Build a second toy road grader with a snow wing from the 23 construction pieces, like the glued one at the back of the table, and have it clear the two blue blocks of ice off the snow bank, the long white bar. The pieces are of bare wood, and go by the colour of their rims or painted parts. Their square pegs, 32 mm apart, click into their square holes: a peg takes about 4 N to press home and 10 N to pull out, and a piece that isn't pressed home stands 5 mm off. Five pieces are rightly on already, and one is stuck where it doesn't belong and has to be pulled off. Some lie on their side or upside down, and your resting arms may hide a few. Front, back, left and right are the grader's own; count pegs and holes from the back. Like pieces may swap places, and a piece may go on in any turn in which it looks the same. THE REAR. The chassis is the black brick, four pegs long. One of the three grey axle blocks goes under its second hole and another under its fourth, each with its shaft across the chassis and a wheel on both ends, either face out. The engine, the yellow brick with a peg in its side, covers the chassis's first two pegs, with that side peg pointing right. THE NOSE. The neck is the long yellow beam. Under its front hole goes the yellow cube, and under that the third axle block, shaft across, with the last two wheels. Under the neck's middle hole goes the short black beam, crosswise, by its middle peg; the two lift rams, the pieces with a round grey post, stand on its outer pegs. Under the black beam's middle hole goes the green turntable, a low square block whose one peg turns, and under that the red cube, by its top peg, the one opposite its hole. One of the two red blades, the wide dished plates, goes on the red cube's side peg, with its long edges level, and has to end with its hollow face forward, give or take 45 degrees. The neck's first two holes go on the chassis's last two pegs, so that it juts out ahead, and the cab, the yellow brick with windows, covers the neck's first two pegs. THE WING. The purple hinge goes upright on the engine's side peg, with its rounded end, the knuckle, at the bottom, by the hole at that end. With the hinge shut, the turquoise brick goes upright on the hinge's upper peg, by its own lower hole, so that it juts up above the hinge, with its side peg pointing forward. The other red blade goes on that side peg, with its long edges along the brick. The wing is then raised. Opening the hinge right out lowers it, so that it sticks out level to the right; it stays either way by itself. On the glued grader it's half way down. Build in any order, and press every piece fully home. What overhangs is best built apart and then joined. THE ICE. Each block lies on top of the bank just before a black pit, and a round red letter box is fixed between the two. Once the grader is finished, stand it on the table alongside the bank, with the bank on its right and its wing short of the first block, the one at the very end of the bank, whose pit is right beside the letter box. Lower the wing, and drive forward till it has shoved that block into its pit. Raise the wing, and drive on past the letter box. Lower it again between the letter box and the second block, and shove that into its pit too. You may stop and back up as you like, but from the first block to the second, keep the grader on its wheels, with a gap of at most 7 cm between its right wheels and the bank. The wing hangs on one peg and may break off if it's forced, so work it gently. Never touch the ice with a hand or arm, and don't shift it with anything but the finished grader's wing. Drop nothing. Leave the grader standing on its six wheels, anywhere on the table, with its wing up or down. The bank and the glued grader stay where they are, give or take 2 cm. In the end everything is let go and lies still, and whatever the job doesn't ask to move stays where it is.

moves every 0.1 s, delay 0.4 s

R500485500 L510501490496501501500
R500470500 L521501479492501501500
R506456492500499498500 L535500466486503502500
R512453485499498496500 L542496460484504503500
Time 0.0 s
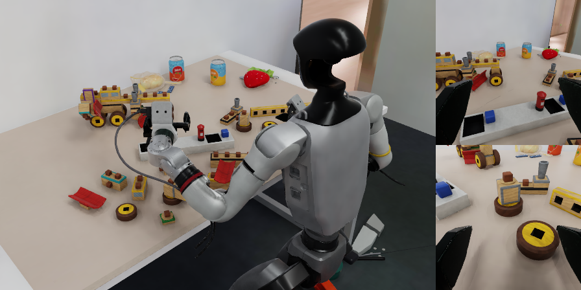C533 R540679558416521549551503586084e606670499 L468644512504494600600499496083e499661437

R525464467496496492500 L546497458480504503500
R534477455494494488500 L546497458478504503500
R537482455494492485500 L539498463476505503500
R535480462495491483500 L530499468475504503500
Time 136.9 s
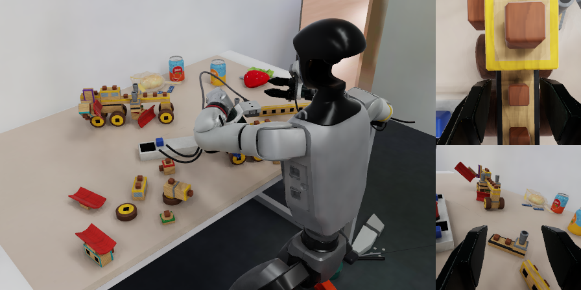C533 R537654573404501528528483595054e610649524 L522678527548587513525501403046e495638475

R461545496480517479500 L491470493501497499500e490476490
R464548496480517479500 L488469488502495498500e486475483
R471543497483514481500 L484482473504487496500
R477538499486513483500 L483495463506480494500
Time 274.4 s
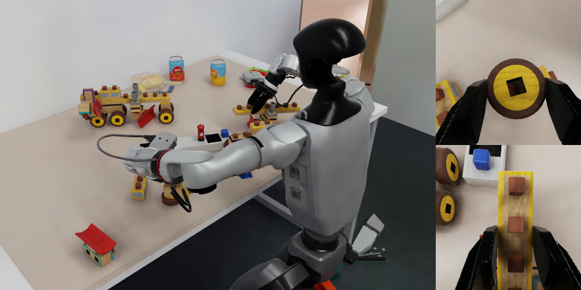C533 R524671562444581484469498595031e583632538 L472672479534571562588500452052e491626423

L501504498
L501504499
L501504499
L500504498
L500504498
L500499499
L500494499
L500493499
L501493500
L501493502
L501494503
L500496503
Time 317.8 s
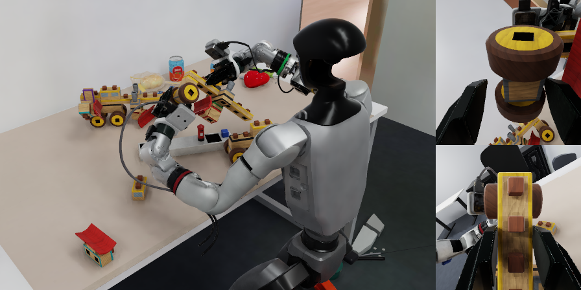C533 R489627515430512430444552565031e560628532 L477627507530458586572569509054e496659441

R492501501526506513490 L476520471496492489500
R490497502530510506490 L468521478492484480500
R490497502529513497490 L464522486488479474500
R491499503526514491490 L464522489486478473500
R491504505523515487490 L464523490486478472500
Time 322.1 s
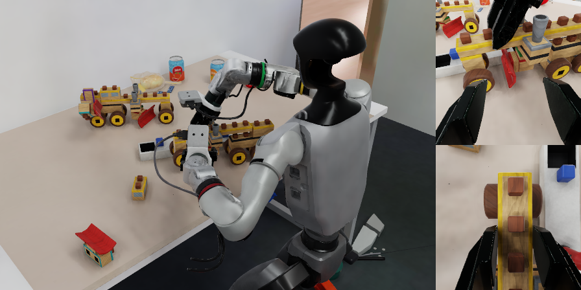C533 R481665516449585487475500597031e545624519 L492662496507528596600501492054e506646409

L510503500499504499500
L505503500
L503503499
L502503499
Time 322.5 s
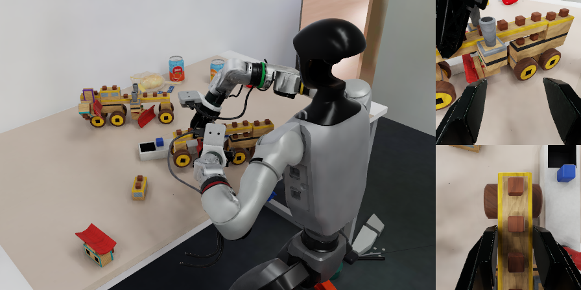C533 R481666516449585487475500597031e545624519 L503663497521529593598500478054e505645410

L502503499
L502502500
L501501500
hold
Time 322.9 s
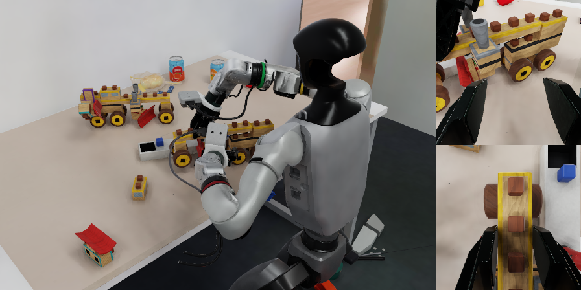C533 R481666516449585487475500597031e545624519 L505663497523529593597500475054e505645410

hold
hold
R500502501
R501504502
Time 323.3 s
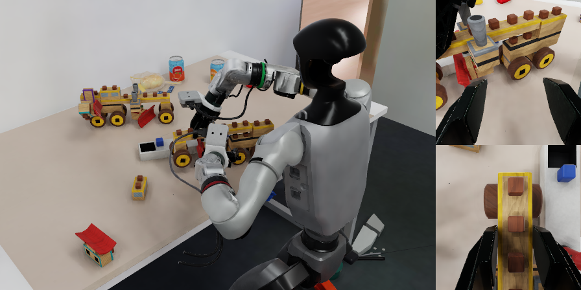C533 R481666516449585487475500597031e545624519 L505664497524530592597499475054e505645410

R501505502
R501504502
R501502502
R501501502
R501501501
R501501500
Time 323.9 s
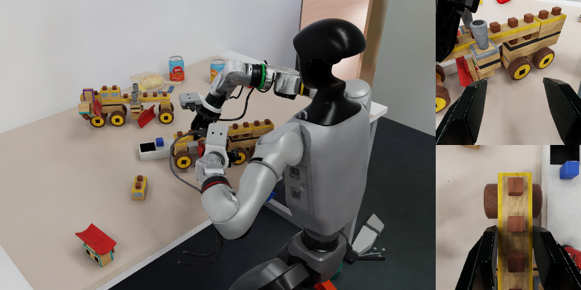C533 R482667516450585486475501597031e545625519 L505664497524530592597499475054e505645410

R501501499
hold
R501501499
R501501498498501500490
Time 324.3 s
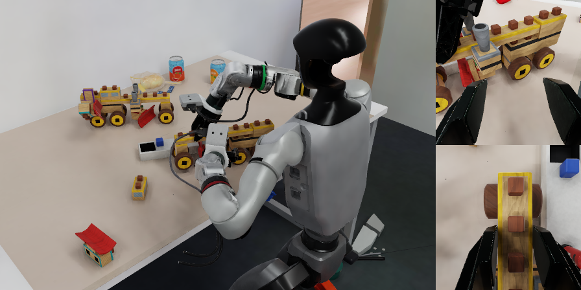C533 R482668517449585487474499597031e546626520 L505664497524530592597499475054e505645410

R501501497
R502502497497500501490
R502502496
R501502495
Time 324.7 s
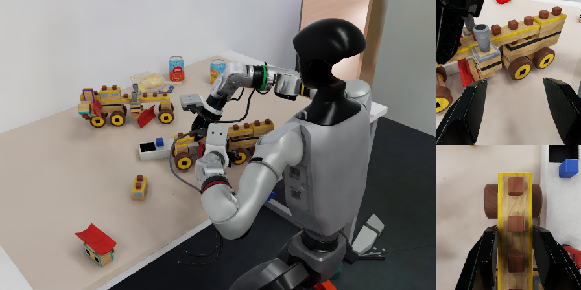C533 R482668517449585488474498597031e546626520 L505664497524530592597499475054e505645410

R500502495
R501502496
R500501497
R499501498498500501490
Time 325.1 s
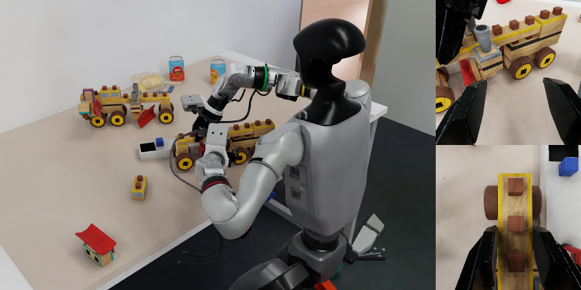C533 R482669517448585488475499597031e547627521 L505664497524530592597499475054e505645410

R499502500
R498502500
R498500501
hold
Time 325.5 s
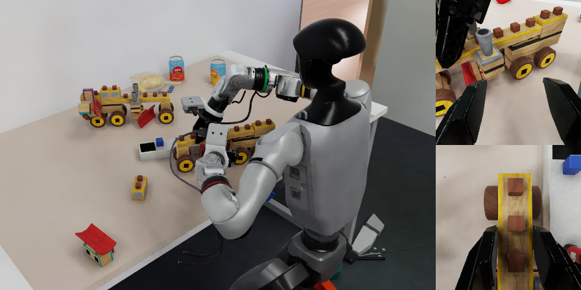C533 R483670516448585487475499597031e547628521 L505664497524530592597499475054e505645410

hold
hold
R500501501500500500514
R500501501500500500510
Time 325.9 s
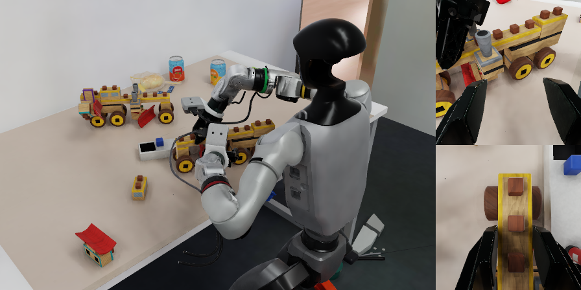C533 R482670516448584486475501597031e547628521 L505664497524530592597499475054e505645410

R500501500501500500507
hold
hold
hold
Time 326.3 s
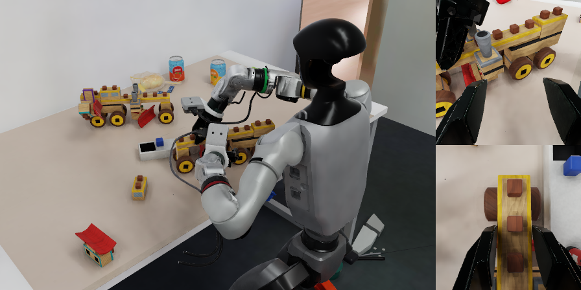C533 R482670516447584486475500597037e547628521 L505664497524530592597499475054e505645410

hold
hold
hold
hold
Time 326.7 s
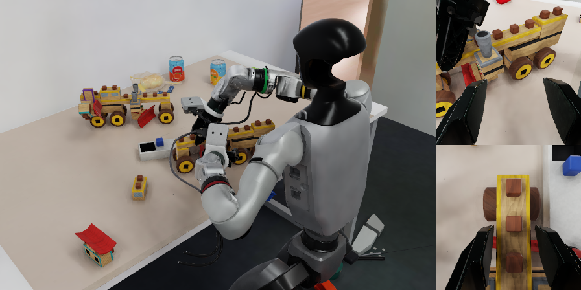C533 R482670517447584486475500597041e547629521 L505664497524530592597499475054e505645410

Re497513495
Re494525487
R500497503e493528483
R499493508501503501500
R501497505
R502503495496501499500
R502504490494500499500
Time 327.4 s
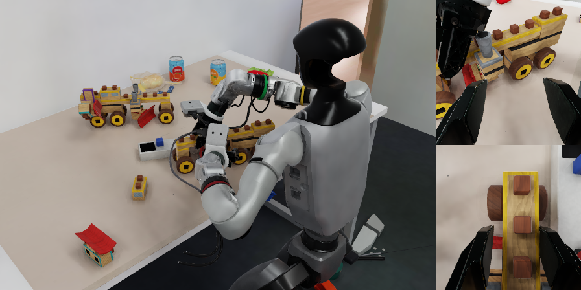C533 R482672515448584485473500596041e546633519 L505664497524530592597499475054e505645410

R502503490495499499500
R502502493496499499500
R501502495
R500502497
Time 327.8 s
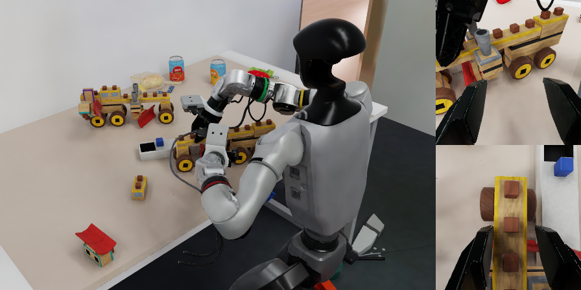C533 R482670518447584490476497597041e545635517 L505664497524530592597499475054e505645410

hold
hold
hold
hold
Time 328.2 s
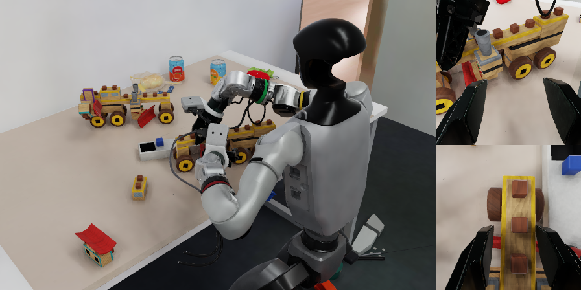C533 R482670517447584487475500597041e545636517 L505664497524530592597499475054e505645410

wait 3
R503492501 L493501497503494506524
R505483502 L485502494505489511524
R507472502 L472502489507480514513
R508467501501500501500 L463501485508475513500
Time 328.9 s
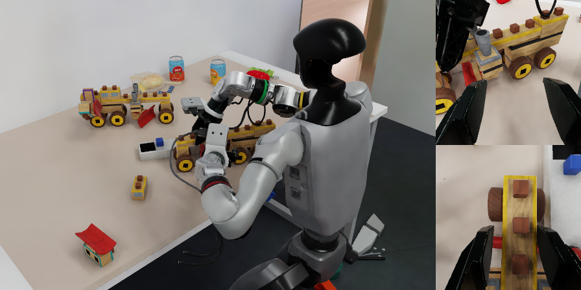C533 R482671516448584486475500597041e545636517 L505664497524530592597499475054e506646410

R512466512505502505500 L458502481509471510500
R516465525508505510500 L455502480509469508500
R523470540507508512500 L455504478509468505500
R528476550504510512500 L457505477509468503500
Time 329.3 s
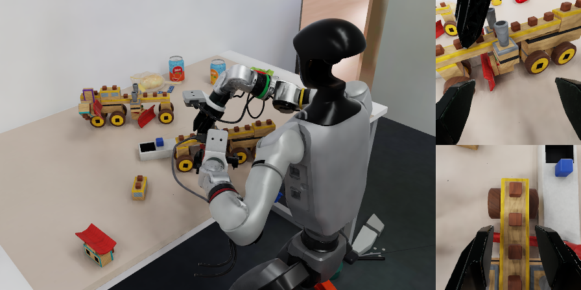C533 R484664518447584487476500597041e546634519 L499666494505527596599509492078e511647407

R534482555501512510500 L459507475509468501500e519514504
R537484552499511509500 L460508474509468499500e515515507
R541487548498511508500 L463508473510468498500
R545489545497511507500 L464507472510467496500
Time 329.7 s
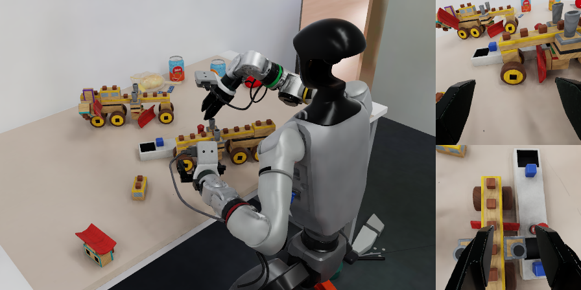C533 R490654529438579497484491598041e552633526 L483666487466514593594515532078e522653405

R549490540496511506500 L466508471510467495500
R553491537496512504500 L467509471509467494500
R556493532496512502500 L470511469509467492500
R559494528495513501500 L471510468509467491500
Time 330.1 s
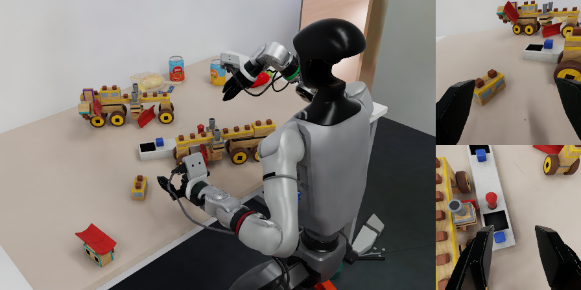C533 R505651550432573508502491600041e567635534 L468669478431505573573507568078e528659409

R561496522495513500500 L474511466509467489500
R563497519495513499500 L476511466508467488500
R565498514494513496500 L479512465507468487500
R566499511494513495500e544483486 L481512465507468486500
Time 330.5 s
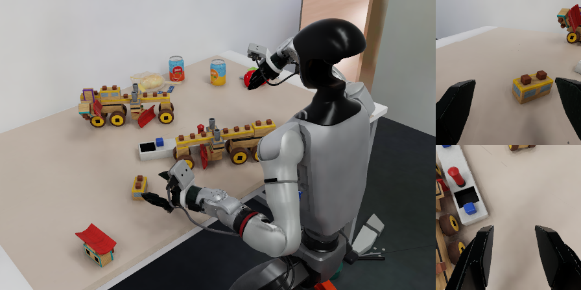C533 R526649564433573516519495598041e583635537 L456671468408504539539493592078e530666416

R567503507494513493500 L483512465506468485500
R566505503494513493500 L485512465505468485500
R564507501494512491500 L487512465502468483500
R562508499493512490500 L489513466501468482500
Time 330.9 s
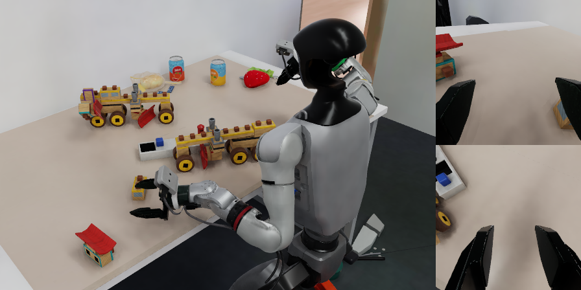C533 R550650571441577523536500593041e599632535 L447674456401514500497480598078e528671426

R561510498494512488500 L491512469499471482500
R562513498494512487500 L493511471498474482500e469489520
R554517499495510486500 L495508478496481482500
R547521500495509486500 L496507485494487482500
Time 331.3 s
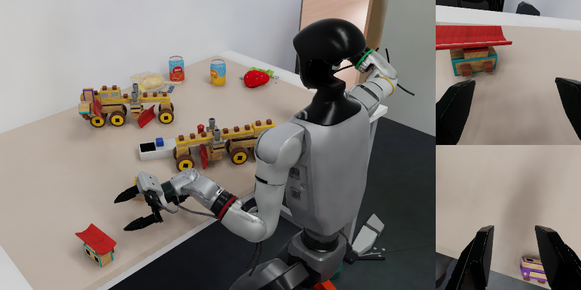C533 R575655572457587524551502586041e612627528 L441676445412532464456477587078e519673436

R529526501494505488500e499496501 L495508489495494487500
R518532501493504489500e494499506 L493508491497499493500
R508528500494502493500 L494504495e498499505
R507525500496502495500 L495500500e500500508
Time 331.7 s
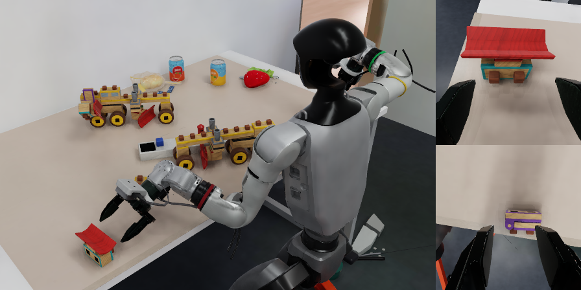C533 R596664569476595518562501578041e618625523 L438679435435547440429491570078e509670443

R508515499498502497500 L497496501
R506505501 L497494501
R507499501501502498500 L497495503
R504497502 L498495504
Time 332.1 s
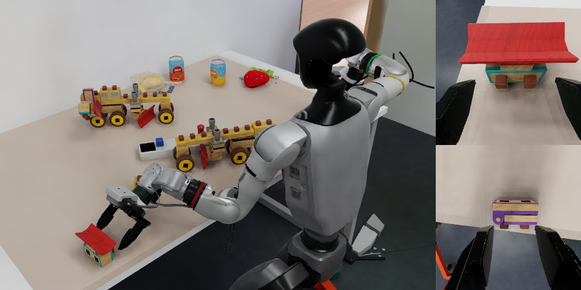C533 R600673570485598512563500577041e616625525 L437683432443552437426500567078e505668444

R504497502 L498496503
R504497502 L498497502
R503498501 L499498502
R502498501 L499498501
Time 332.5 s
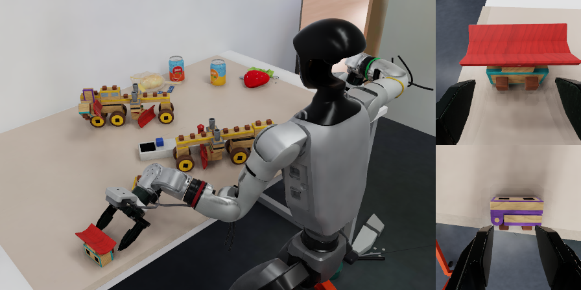C533 R601676569486599510564501577041e616627525 L437683431443552436426500567078e506668446

R502498501
hold
hold
hold
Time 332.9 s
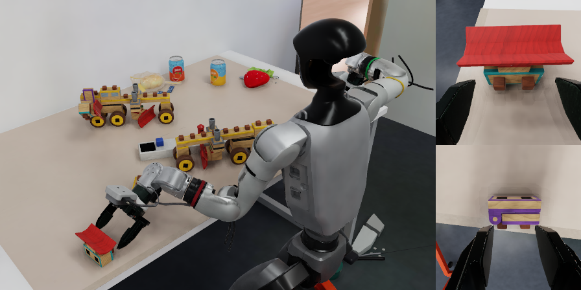C533 R601676570487599511564500577041e616627525 L436682432442551437426500568078e506668446

hold
hold
hold
hold
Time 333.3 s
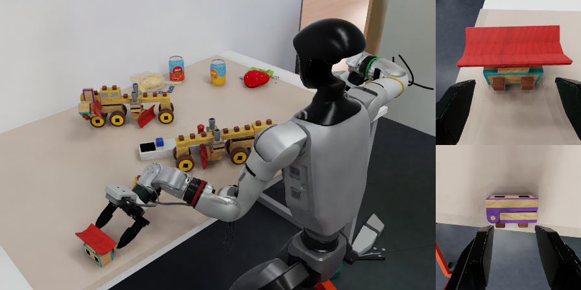C533 R602675570488599512565499576041e616627525 L436682432442551437427500568078e505668446

R500500500500500500538
R500500500500500500538
R498510501500500500524 L495505494
R497521502500500500506 L489510487
R496526503 L489513485
R499525503 L493512487
R499519503500499498500 L497508492
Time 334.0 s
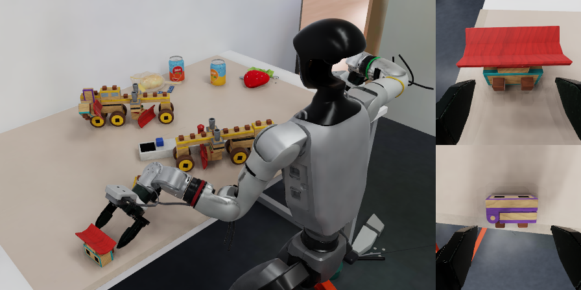C533 R602676570487599512565499576075e616627525 L436682432441550437427500568078e505668446

R500515502 L499505495
R501508502 L501503497
R501505500 L501502497
R501502500 L501501498
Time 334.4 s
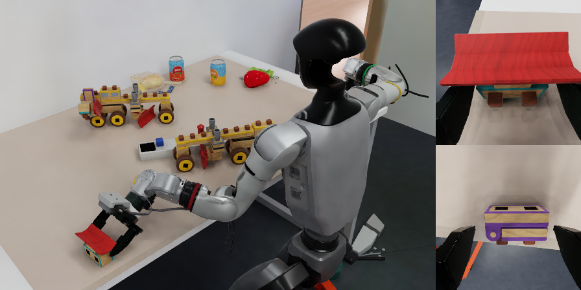C533 R600683571486598511565501576078e615632526 L432685429441550437427499568078e504666444

R500502500 L501502498
R500502500 L501501498
R500502499 L501501498
hold
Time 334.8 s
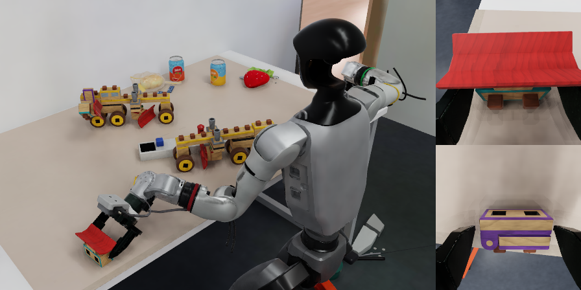C533 R600686571487599511564500577078e614634526 L432685428441551437427499568078e503666444

hold
hold
hold
R500500500500500500472 L500500500500500500472
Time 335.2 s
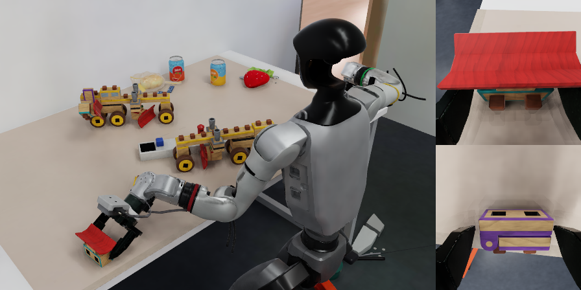C533 R600686571488599511564500577078e614634526 L432685428441551437426500568078e504666444

R500500500500500500472 L500500500500500500472
R500500500500500500483 L500500500500500500484
R500500500500500500487 L500500500500500500487
R500500500500500500487 L500500500500500500487
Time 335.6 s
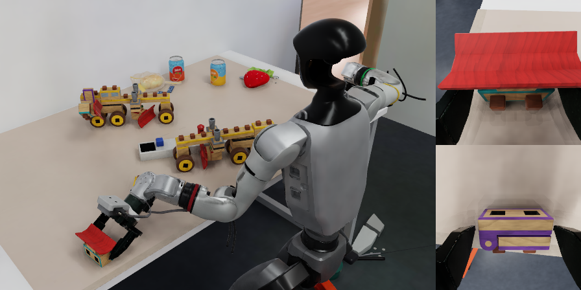C533 R600686571488599511564500577072e614634526 L432685428442551437426500568072e504666444

R500500500500500500487 L500500500500500500487
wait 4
R499490499 L500490501
R498481498499499501490 L501481502500501501490
R488477489497493508490 L503480512503509507490
R477478481496487515490 L505484522505517512490
R464477473494481523490 L510485533506524516490
